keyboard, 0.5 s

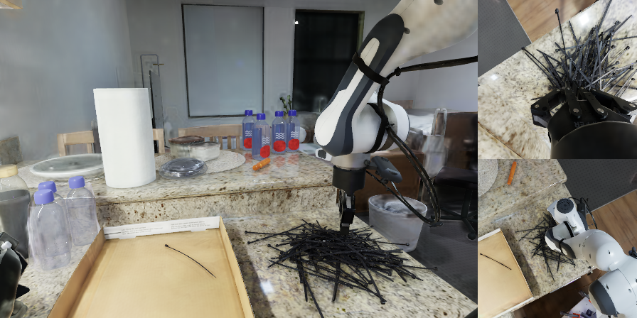R 264 353 656, 0 100 0, -28 0 -96, 13. Camera 399, 0 25 97, 100 1 0

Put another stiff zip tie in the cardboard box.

> d1 f2 x1
